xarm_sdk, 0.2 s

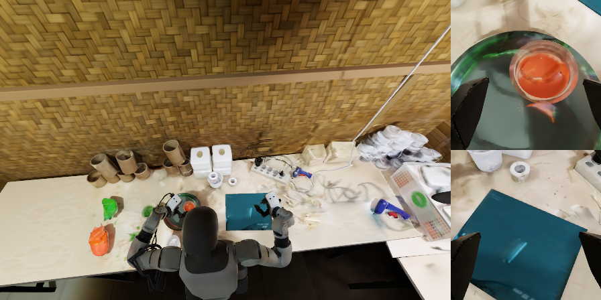R 236 -264 193, 70 37 -61, 42 -90 -6, 82. L 270 149 118, 44 -57 -70, -78 -62 1, 81. Camera -115 -58 1088, 61 -4 -79, -7 -100 -1
right.set_servo_cartesian([235.7, -264.2, 193.0, -173.9, -52.5, 20.2])
right.set_gripper_position(850)
left.set_servo_cartesian([270.4, 149.3, 117.7, 178.8, -45.9, -50.8])
left.set_gripper_position(838)

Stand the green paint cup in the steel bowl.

right.set_servo_cartesian([235.7, -264.3, 193.1, -173.9, -52.5, 20.2])
left.set_servo_cartesian([269.5, 162.2, 121.9, 179.2, -46.5, -48.9])
left.set_gripper_position(850)
